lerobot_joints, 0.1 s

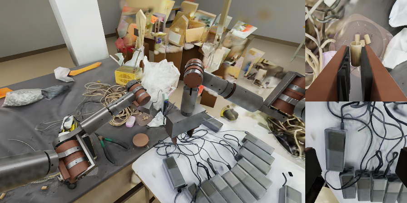R joints -19 77 32 -85 67 113 48, 520 -125 178, 0 0 -100, 44 -90 0, 72. L joints -138 -108 128 -58 1 86 -27, 762 58 107, 44 -6 -90, -42 -89 -14, 9. Torso joints 503. Base. Camera 152 0 691, 76 -1 -65, -2 -100 -1
{"right_j1.pos": -19.3, "right_j2.pos": 77.5, "right_j3.pos": 32.3, "right_j4.pos": -84.6, "right_j5.pos": 67.4, "right_j6.pos": 112.7, "right_j7.pos": 48.2, "right_grip.pos": 100, "left_j1.pos": -137.6, "left_j2.pos": -107.9, "left_j3.pos": 127.7, "left_j4.pos": -58.1, "left_j5.pos": 0.7, "left_j6.pos": 85.5, "left_j7.pos": -26.6, "left_grip.pos": 13, "t1.pos": 503.1, "forward.pos": 0.0, "left.pos": 0.0, "turn_left.pos": 0.0}

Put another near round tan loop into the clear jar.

{"right_j1.pos": -19.3, "right_j2.pos": 77.5, "right_j3.pos": 32.3, "right_j4.pos": -84.6, "right_j5.pos": 67.4, "right_j6.pos": 112.7, "right_j7.pos": 48.2, "right_grip.pos": 100, "left_j1.pos": -137.6, "left_j2.pos": -108.0, "left_j3.pos": 127.7, "left_j4.pos": -57.3, "left_j5.pos": 0.7, "left_j6.pos": 84.6, "left_j7.pos": -26.6, "left_grip.pos": 0, "t1.pos": 503.1, "forward.pos": 0.0, "left.pos": 0.0, "turn_left.pos": 0.0}
